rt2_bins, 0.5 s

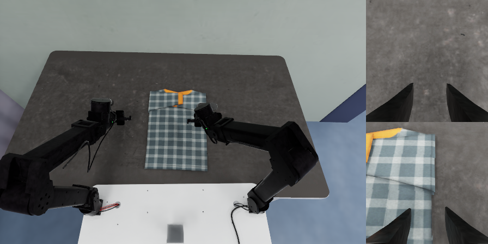R 362 -136 58, 70 -1 -72, -1 -100 0, 36. L 358 260 84, 69 0 -72, -1 -100 0, 35. Camera -98 -17 832, 49 -2 -87, -1 -100 1

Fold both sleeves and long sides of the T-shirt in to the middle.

0 134 129 108 129 128 128 151 128 128 128 128 128 128 151
